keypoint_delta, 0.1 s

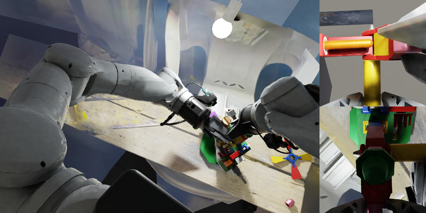R 213 711 206, -10 98 16, -83 1 -56, 15. L 194 740 157, 74 -6 -67, -7 -100 1, 14. Camera 972, 0 94 33, 100 0 0

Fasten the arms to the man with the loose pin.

R500500500511500507490500493 L501500501498486499500513499
